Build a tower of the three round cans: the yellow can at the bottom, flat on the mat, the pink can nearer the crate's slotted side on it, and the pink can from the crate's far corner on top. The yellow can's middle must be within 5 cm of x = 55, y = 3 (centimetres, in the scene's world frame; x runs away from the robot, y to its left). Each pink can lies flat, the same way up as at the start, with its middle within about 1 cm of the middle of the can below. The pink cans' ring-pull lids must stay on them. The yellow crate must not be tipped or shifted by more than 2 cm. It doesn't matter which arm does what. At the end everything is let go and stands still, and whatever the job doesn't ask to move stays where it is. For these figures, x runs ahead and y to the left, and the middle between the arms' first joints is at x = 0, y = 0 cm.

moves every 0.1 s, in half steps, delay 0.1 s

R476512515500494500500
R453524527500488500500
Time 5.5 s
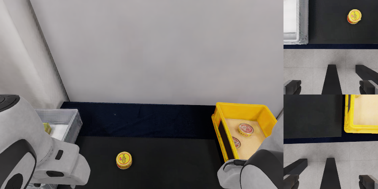C539 R569615293500600498600500493078e562529179 L442615298498600500600502496078e437530183

R430536541500484500500
R417548549498482501500
R412556553496482502500
R411556556494482502500
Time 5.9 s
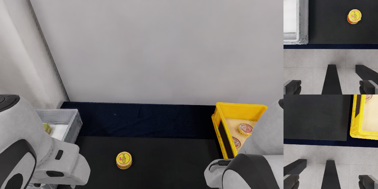C539 R561618297501600501600499501078e563528183 L442615298498600500600502496078e437530183

R412554558494484502500
R412552559494484502500
R412552559494486502500
R412552559495486504500
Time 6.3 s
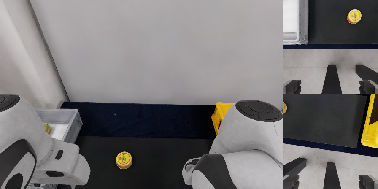C539 R549625303501600501599499512078e562525194 L442615298498600500600502496078e437530183

R410554558495486504500
R410554558495484504500
R411556556496484502500
R411558556496484502500
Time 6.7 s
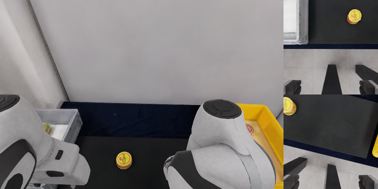C539 R536631311501600501597499523078e560523209 L442615298498600500600502496078e437530183

R413558555496484502500
R415560556496484502500
R417562555496484502500
R420564556497482499500
